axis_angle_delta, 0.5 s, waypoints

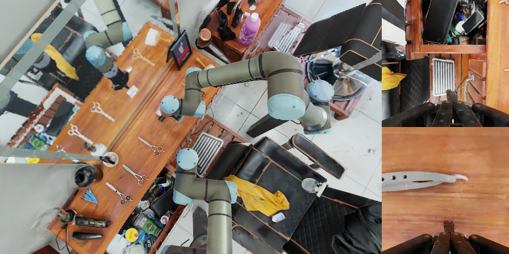R 583 11 27, 21 0 -98, 0 100 0, 0. L 323 161 136, 0 1 -100, 100 1 0, 1. Camera 295 181 1221, 11 -15 -98, -82 -57 0

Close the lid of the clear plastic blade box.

right position: 3.0 0.1 -0.7; gripper: 0.0
left position: 0.0 0.0 0.0; gripper: 0.0
